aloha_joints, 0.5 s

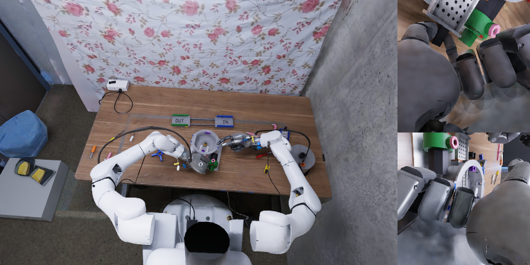R joints -30 -51 -31 -90 35 -28 56, 487 -98 160, -57 81 -15, -54 -22 81, 63, tips -66 -128 230, -64 -204 232, -21 -142 134, -1 -145 130, 17 -145 120. L joints 8 48 63 -106 88 -59 16, 393 16 56, 49 -9 -87, -18 -98 0, 11, tips -72 156 213, -73 178 214, -35 150 115, -15 151 116, 7 157 113. Camera -93 26 1264, 51 0 -86, 5 -100 2
[0.147, 0.834, 1.104, -1.856, 1.544, -1.026, 0.277, 0.12, -0.072, 0.156, 0.213, -0.073, 0.178, 0.214, -0.035, 0.150, 0.115, -0.015, 0.151, 0.116, 0.007, 0.157, 0.113, -0.516, -0.889, -0.543, -1.578, 0.611, -0.482, 0.985, 0.67, -0.066, -0.128, 0.230, -0.064, -0.204, 0.232, -0.021, -0.142, 0.134, -0.001, -0.145, 0.130, 0.017, -0.145, 0.120]

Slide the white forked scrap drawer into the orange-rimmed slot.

[0.094, 0.762, 1.127, -1.738, 1.602, -1.041, 0.351, 0.00, -0.072, 0.156, 0.213, -0.073, 0.178, 0.214, -0.035, 0.150, 0.115, -0.015, 0.151, 0.116, 0.007, 0.157, 0.113, -0.516, -0.889, -0.543, -1.578, 0.611, -0.482, 0.985, 0.69, -0.066, -0.129, 0.230, -0.064, -0.204, 0.232, -0.021, -0.142, 0.134, -0.001, -0.145, 0.130, 0.017, -0.145, 0.120]
